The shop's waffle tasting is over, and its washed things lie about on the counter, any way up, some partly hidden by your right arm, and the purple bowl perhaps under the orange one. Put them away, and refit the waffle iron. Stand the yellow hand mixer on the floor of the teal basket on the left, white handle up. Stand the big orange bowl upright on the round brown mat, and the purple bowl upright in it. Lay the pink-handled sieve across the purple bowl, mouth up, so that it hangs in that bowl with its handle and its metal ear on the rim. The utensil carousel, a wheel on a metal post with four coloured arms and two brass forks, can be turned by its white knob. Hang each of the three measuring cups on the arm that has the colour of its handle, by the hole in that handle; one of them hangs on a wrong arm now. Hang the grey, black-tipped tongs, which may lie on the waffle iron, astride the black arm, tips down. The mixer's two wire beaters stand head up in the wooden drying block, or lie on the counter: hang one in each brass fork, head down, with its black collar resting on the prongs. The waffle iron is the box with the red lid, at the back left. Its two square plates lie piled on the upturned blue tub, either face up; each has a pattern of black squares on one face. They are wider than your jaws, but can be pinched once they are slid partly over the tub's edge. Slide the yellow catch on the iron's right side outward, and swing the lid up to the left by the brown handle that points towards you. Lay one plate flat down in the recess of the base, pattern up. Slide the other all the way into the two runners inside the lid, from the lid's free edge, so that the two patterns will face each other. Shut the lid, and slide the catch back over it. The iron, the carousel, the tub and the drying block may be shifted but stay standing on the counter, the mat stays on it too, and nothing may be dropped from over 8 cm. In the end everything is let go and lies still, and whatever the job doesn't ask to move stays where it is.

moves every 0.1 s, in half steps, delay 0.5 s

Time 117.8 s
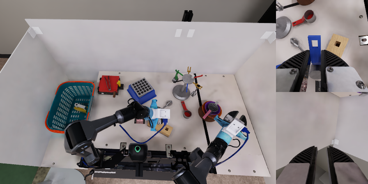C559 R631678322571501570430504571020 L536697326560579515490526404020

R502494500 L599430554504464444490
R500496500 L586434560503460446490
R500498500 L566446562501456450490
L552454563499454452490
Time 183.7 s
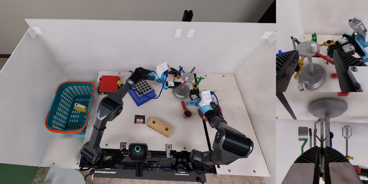C559 R584701370482532593402498482006 L560680380597523502502502400069

R498504498
hold
hold
hold
R500500500500500500515
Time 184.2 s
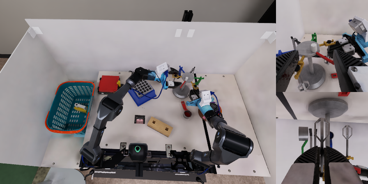C559 R584701370483532593402498482006 L560680380597523502502502400069

R500500500500500500515
R506492472500500500511
R513484447
R506502444486508503500
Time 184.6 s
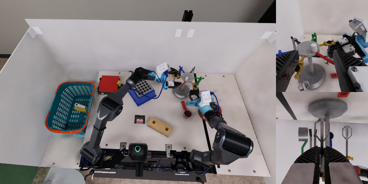C559 R584701370483533593402498482006 L560680380597523502502502400069

R493526455470514506500
R486548467457524507512
R488560469451532507512
R488558461451536507520
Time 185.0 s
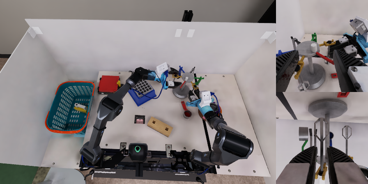C559 R585700368483532593402498483020 L560680380597523502502502400069

R493548457453542507514
R492538443455544507520
R490534429455546507514
R493538413458548503519
